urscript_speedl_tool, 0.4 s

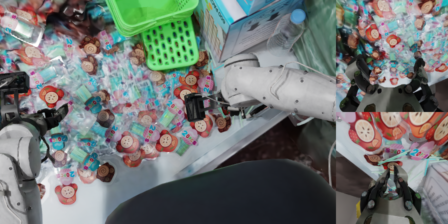R 161 1091 246, -1 100 3, -17 -3 99, 10. L -303 958 196, -7 83 55, 99 0 12, 120. Camera 1123, 0 98 20, 100 0 0

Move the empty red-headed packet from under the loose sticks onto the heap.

speedl(in_tool([0.000, 0.001, 0.018, 0.00, 0.00, 0.02]), a=5) # right
rq_move(234) # right
speedl(in_tool([0.000, 0.000, 0.000, 0.00, 0.00, 0.00]), a=5) # left
rq_move(0) # left
